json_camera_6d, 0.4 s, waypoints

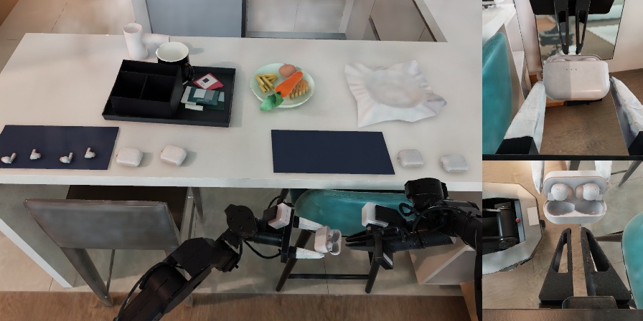R 239 180 789, -74 27 61, 21 -77 60, 11. L 175 178 812, 98 11 -18, -20 77 -60, 60. Camera 751, 2 -61 -79
{"right": {"position": [0.239, 0.180, 0.789], "rotation": [-0.635, -0.573, -0.518, 0.207, -0.772, 0.601], "gripper": 0.011}, "left": {"position": [0.175, 0.178, 0.812], "rotation": [-0.073, -0.627, -0.775, -0.205, 0.770, -0.604], "gripper": 0.060}}

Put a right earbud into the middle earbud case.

{"right": {"position": [0.243, 0.189, 0.799], "rotation": [-0.549, -0.599, -0.583, 0.210, -0.774, 0.597], "gripper": 0.008}, "left": {"position": [0.175, 0.178, 0.809], "rotation": [-0.074, -0.626, -0.776, -0.201, 0.772, -0.603], "gripper": 0.019}}
